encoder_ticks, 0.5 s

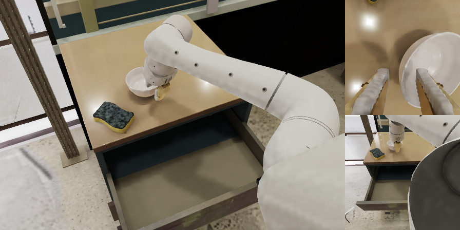R joints 23 32 11 50 -15 76 -68, 765 4 303, 37 8 -93, 91 19 38, 41. Camera 124 230 939, 61 -28 -74, -42 -91 0
2310,2411,2170,2617,1880,2916,1272,41

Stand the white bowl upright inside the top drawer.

2309,2409,2172,2620,1878,2915,1273,0
